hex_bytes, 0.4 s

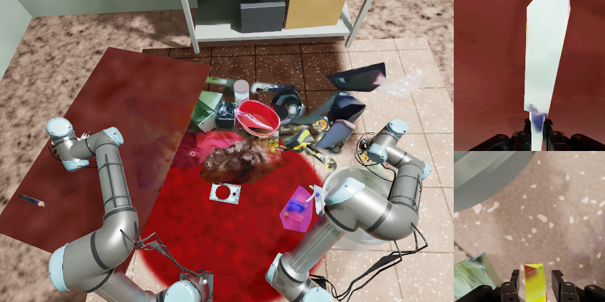R 629 1249 494, 0 100 0, -62 0 78, 42. L -818 960 476, -55 81 17, -29 0 -96, 17. Camera 1266, -7 91 40, 100 8 0

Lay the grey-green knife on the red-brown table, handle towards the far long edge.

800800800800800800FB17FF7FC7F880C8057F6585
